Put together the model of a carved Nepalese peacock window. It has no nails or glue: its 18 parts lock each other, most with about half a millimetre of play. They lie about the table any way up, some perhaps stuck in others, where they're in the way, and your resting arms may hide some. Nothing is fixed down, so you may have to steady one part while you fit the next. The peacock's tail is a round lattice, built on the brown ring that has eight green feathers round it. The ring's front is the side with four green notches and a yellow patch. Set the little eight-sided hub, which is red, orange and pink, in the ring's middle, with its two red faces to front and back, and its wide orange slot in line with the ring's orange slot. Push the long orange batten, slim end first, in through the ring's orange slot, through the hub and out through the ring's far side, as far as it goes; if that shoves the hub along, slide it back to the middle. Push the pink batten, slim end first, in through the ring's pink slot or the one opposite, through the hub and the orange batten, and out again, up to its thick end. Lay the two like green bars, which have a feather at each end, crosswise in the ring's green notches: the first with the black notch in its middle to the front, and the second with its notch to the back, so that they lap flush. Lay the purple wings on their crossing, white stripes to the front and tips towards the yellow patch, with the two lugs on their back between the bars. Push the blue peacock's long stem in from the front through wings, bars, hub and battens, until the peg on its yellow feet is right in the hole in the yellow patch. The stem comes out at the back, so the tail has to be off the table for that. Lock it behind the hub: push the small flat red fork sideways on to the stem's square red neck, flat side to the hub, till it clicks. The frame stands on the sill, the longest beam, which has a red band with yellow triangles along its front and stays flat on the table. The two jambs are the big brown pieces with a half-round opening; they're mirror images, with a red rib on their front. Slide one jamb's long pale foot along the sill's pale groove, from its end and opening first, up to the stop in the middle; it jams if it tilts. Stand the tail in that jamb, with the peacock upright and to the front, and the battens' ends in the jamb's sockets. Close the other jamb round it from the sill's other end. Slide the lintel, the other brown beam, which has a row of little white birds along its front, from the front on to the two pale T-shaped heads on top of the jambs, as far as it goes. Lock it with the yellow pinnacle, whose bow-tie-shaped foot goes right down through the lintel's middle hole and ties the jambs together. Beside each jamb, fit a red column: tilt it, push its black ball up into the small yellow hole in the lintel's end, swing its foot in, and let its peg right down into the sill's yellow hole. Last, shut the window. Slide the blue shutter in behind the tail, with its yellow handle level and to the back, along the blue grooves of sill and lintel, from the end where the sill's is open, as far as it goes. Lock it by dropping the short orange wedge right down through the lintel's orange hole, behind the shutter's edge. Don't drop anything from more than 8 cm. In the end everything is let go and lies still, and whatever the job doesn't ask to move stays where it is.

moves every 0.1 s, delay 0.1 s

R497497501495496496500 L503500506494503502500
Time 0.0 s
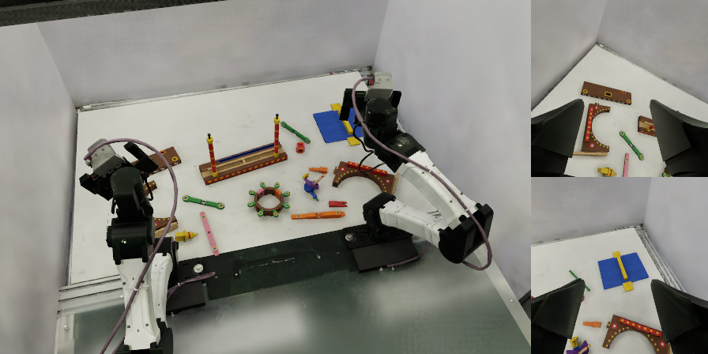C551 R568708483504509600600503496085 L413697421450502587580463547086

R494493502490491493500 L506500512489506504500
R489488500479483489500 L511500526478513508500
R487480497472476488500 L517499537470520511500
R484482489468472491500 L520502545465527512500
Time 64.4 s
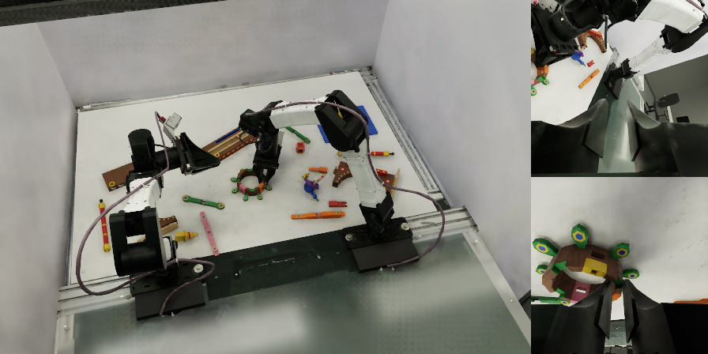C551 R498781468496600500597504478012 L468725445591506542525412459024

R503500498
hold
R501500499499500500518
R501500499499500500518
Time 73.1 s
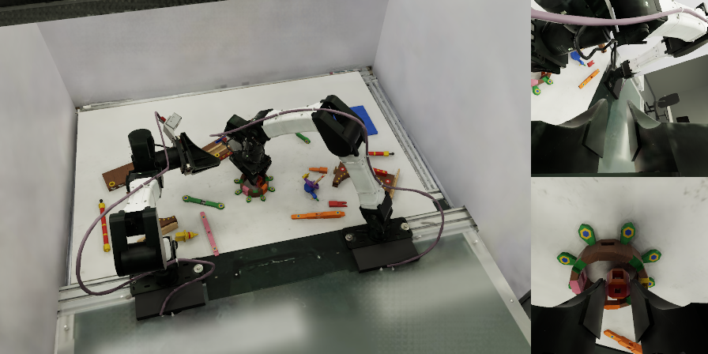C551 R491780470482597517565499576030 L468725445591506542525412459024

R493498493498498502490
R494498492498498502490
R494498493498498502490
R495498494
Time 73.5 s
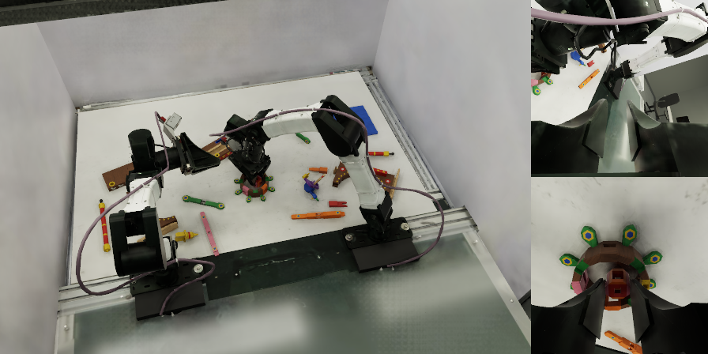C551 R490780470481597516565500576030 L468725445591506542525412459024

R496499496
R497498498
R498499500
hold
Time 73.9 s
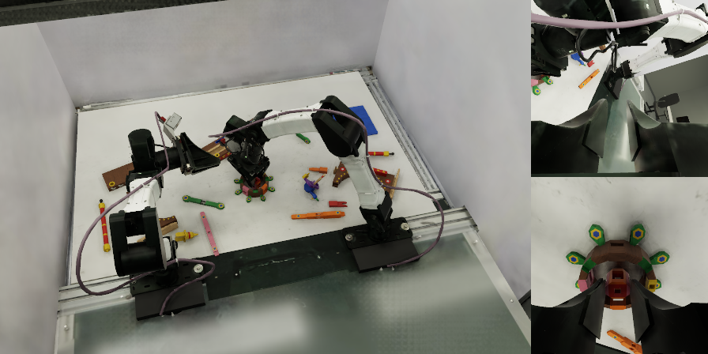C551 R489780469480597514564502577030 L468725445591506542525412459024

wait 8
R500502501
R499505501
R499506501
R500506500
R502506499
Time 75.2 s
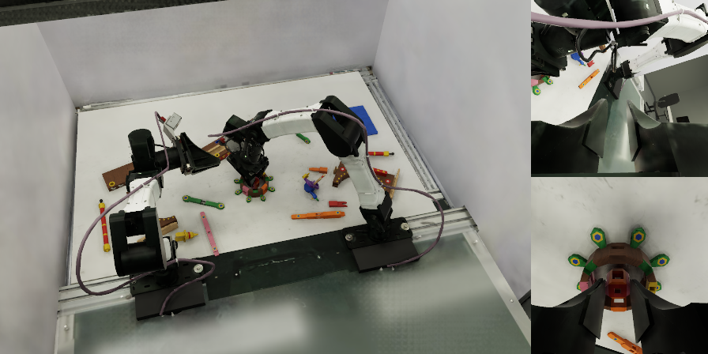C551 R488780469478596515564502577030 L468725445591506542525412459024

R503506499
R503505499
R503505499
R504505498
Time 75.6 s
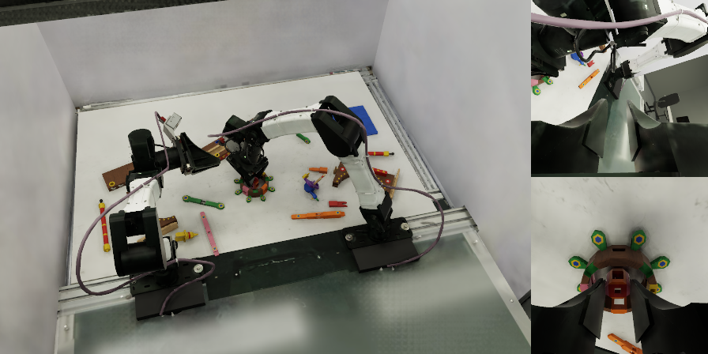C551 R488781469478596515564502577030 L468725445591506542525412459024

R504504499
R503502499
R502501499
hold
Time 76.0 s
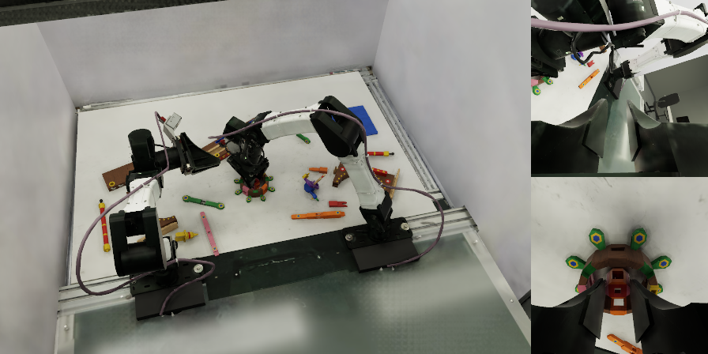C551 R489782469479597515564502577030 L468725445591506542525412459024

hold
R501500500500499500514
R501500500500499500514
R500499501500500500513
hold
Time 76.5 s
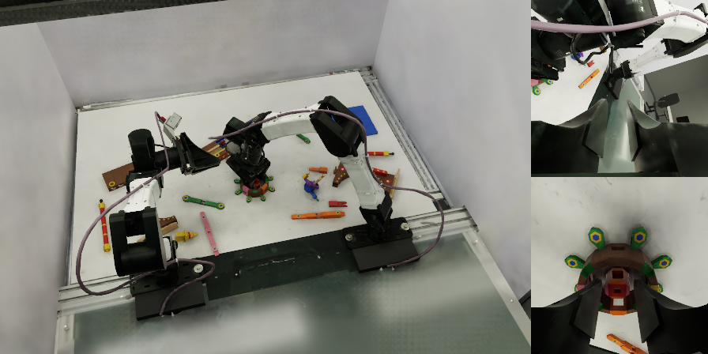C551 R489782469479597515564502577042 L468725445591506542525412459024

hold
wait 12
R501489500
R502479499
R509465497500499500500
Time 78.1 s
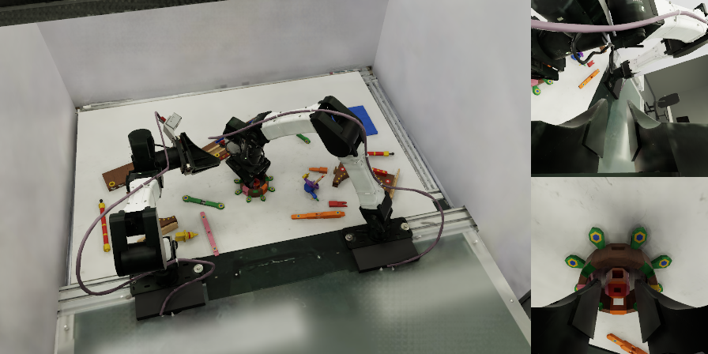C551 R489782469480597514564502577042 L468725445591506542525412459024

R515453495500498500500
R533442490501493501500
R548434487501488501500
R565440482501484500500
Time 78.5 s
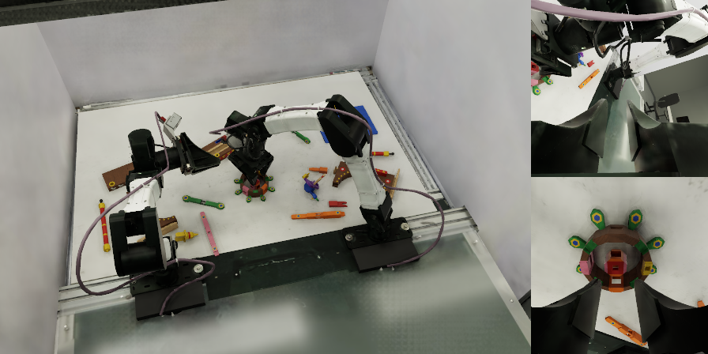C551 R492772467480597514561501579042 L468725445591506542525412459024

R579454476499482497500
R588475469497479493500
R588487464496477492500
R586497461496475493500
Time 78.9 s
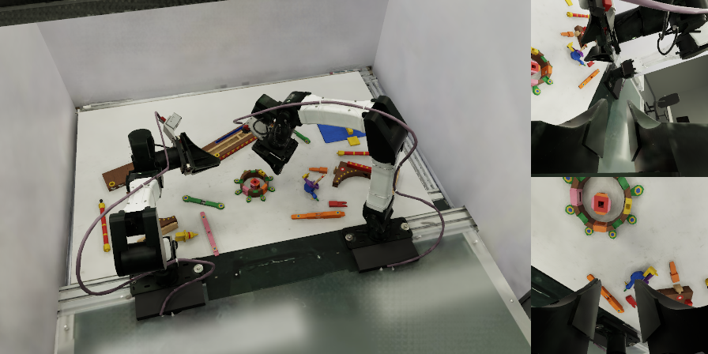C551 R513755462477596514548498587042 L468725445591506542525412459024

R585502459496474494500
R581512457496473496500
R578521456496472496500
R569533457496472497500
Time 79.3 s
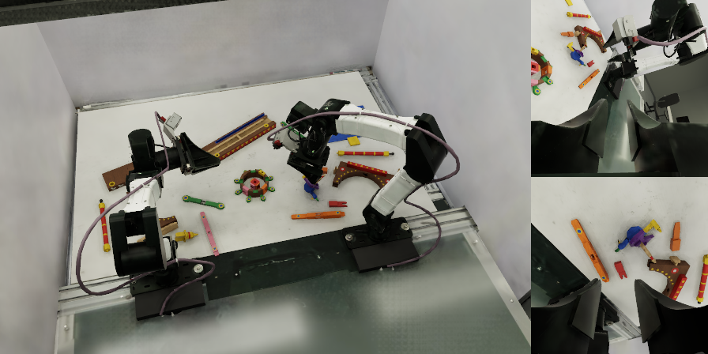C551 R537754452479597509528497596042 L468725445591506542525412459024

R560541460496473497500
R543544468495478498500
R529543475495483498500
R515537484496488499500
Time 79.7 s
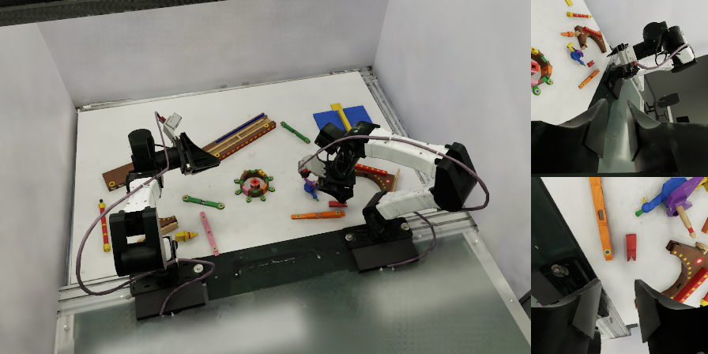C551 R555764441480598504505497600042 L468725445591506542525412459024

R506533490497492501500
R499528495498495503500
R495527497498497503500
R496521497498499503500
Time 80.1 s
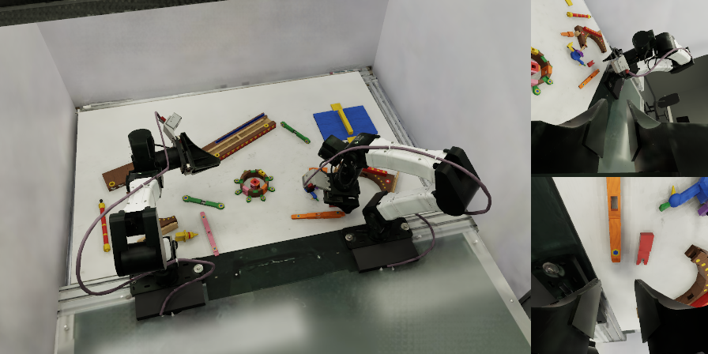C551 R558773439481598501497499600042 L468725445591506542525412459024

R497516496
R498511495
R500509494
R501509493497499501500
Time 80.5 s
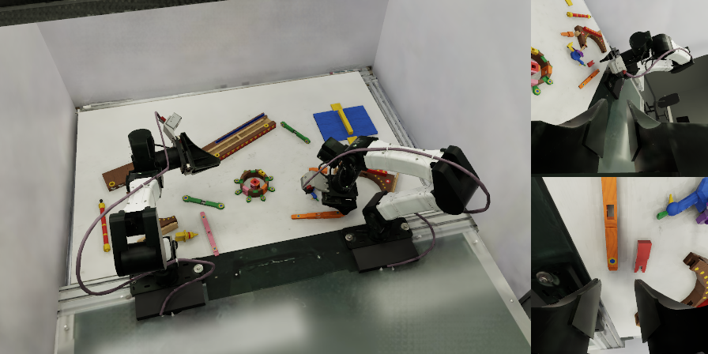C551 R556775440480598502497498600042 L468725445591506542525412459024

R502509492497499500500
R502508493
R501504496
R499501499
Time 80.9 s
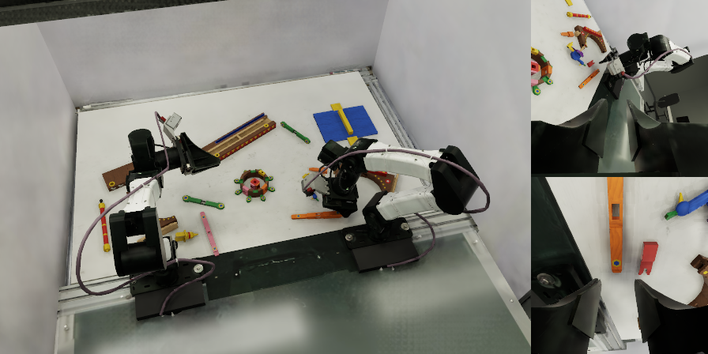C551 R557777438480598499497500600042 L468725445591506542525412459024

hold
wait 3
R500505500
R499510500
R499512500
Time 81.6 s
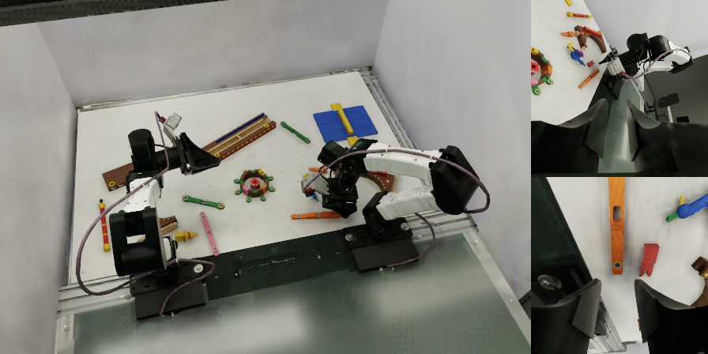C551 R557778438479598499497500600042 L468725445591506542525412459024

R498512500
R497510501500500501494
R497510501501501501494
R497510501
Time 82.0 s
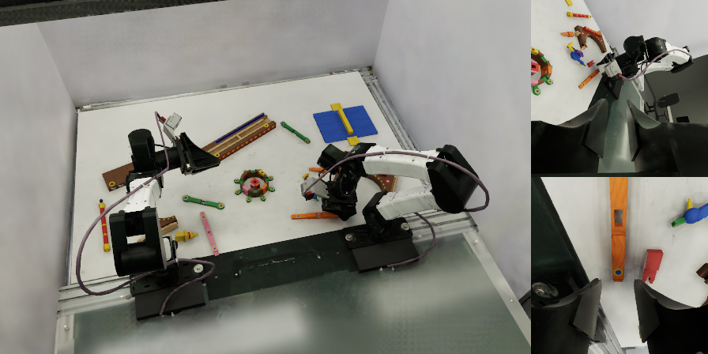C551 R557781438479598499496501600037 L468725445591506542525412459024

R497508501
R497505502
R498502502
hold
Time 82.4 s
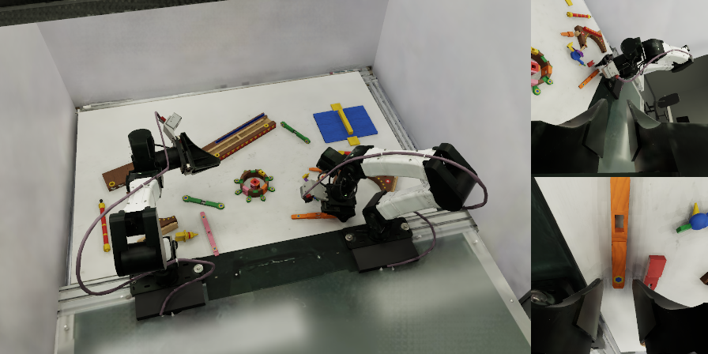C551 R556783438479598499495500600037 L468725445591506542525412459024

hold
R501501500499502499463
R501501500499501499463
R501501500500501499475
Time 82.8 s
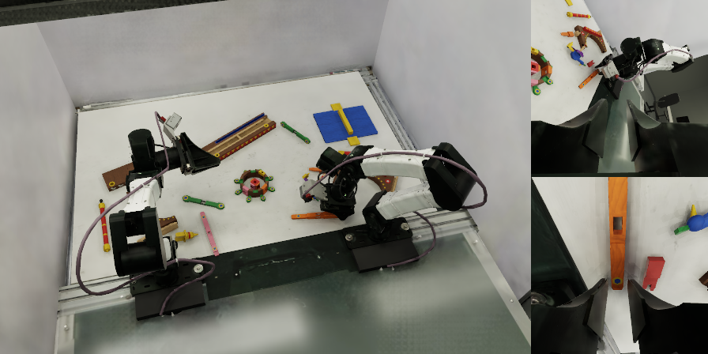C551 R556783438479598499496500600019 L468725445591506542525412459024

R500500500500501500487
R500500500500500500487
R500500500500500500487
hold
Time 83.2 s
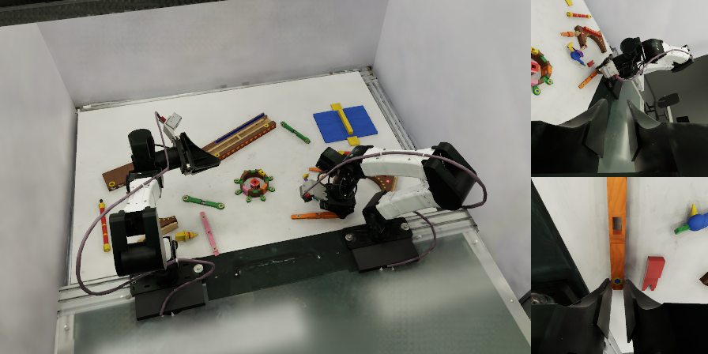C551 R556783438479598499497500600014 L468725445591506542525412459024

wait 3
R500490500 L502508506504498503500
R500480500 L503517511509497507500
R498465500501502501490 L505536521517495517527
R495450501502503502490 L506553528525493526527
R495435499503507504490 L504569529530494536519
R501428493503511503490 L500579529533494542500
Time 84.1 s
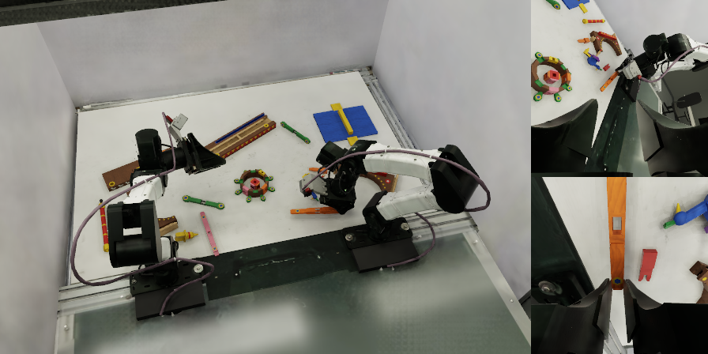C551 R554775439476597501498499600014 L470733450588512545537422449050

R507426485501520501490 L494581525533498547500
R511427479500528500490 L489580520533501550500
R500455481497535498490 L486568515529504547500
R486482487496541497490 L484559510526506544500
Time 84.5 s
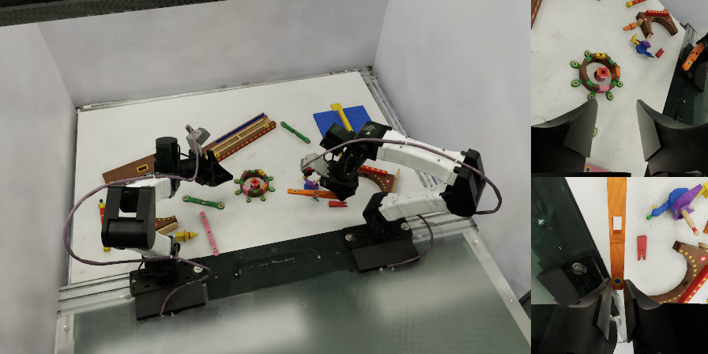C551 R551754435470595506512498599014 L471755456579533551561458432051

R472519495496541496490 L484544506520506535500
R459539503498539497490 L486535503515505528500
R454553508502533500490 L489523501509503518500
R454557510504527503490 L493515499506502512500
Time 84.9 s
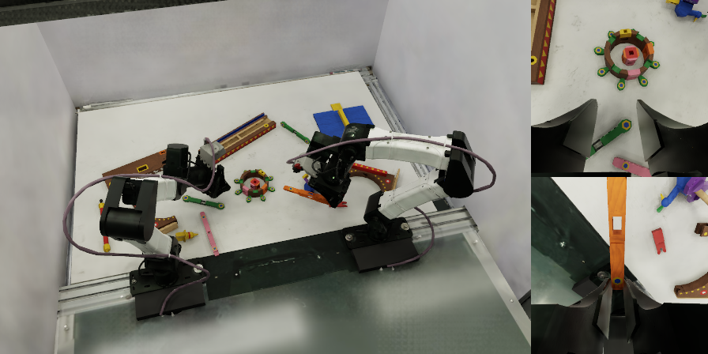C551 R546759431482598507543502590014 L468767458569547555565492424051

R459548512506520507490 L495510497503502507500
R462539513506516509490 L497508496501502504500
R466529515507511509490 L498507495500502503500
R470524515506508508490 L499507495
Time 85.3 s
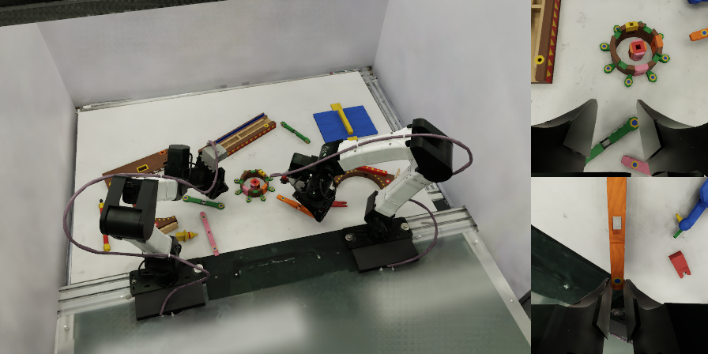C551 R538776431486599509559500581014 L467768459567549556565499424051

R474518516506505507490 L499506495
R477514517505503506490 L500505496
R483507515505502504490 L500502498
R488502513505501503490
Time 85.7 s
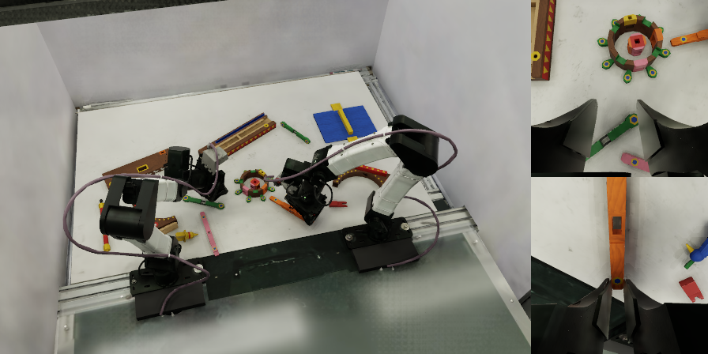C551 R532783433483598511562502579014 L466770458567550555564500423051

R492498511505501503490
R492498511505501503490
R494498511505501502490
R496498510504501501490
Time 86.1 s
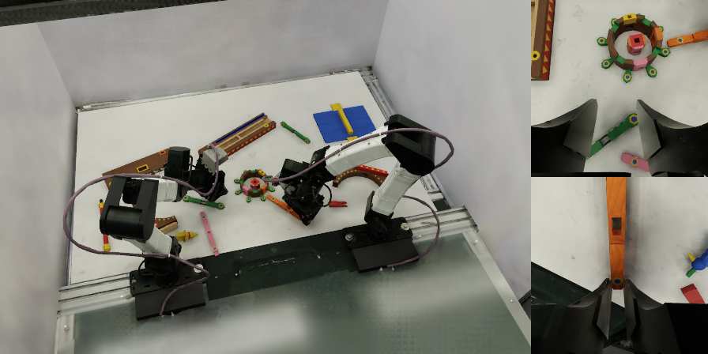C551 R530784434482598512562502578014 L466770458567551555564500423051

R498498509504501501490
R498497507
R498497504
R498497502
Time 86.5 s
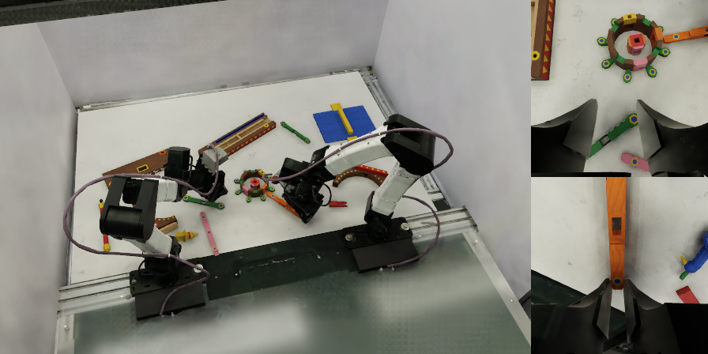C551 R530784436482597515563500578014 L466770458567551555564500423051

R498497501
R498498500
R498498500
R498498500
R498498500
R498498500
R498498500
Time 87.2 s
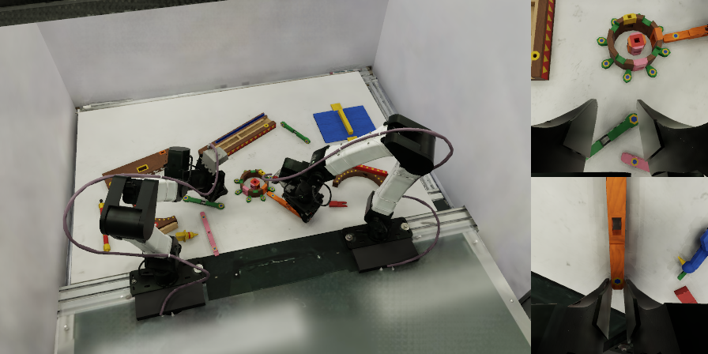C551 R530784436482597516563499578014 L466770458567551555564500423051

R498498500
R498498500
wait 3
R499499501499500500490
R499499502498501499490
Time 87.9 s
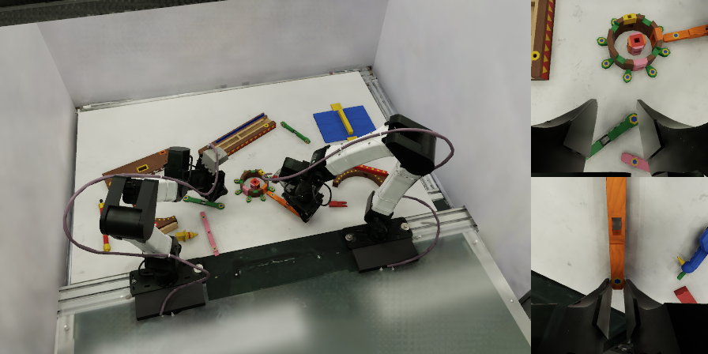C551 R529783436481597516563500578014 L466770458567551555564500423051

hold
hold
R504504496497499497490
R505505495497499497490
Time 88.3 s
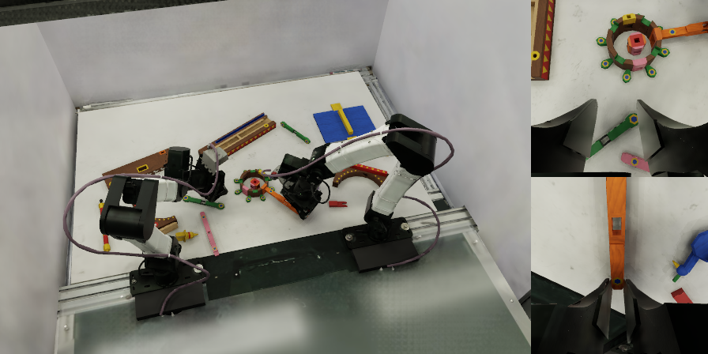C551 R528782438479596517564500577014 L466770458567551555564500423051

R505504495497499497490
R504504496498500497490
R503502497
R502501499
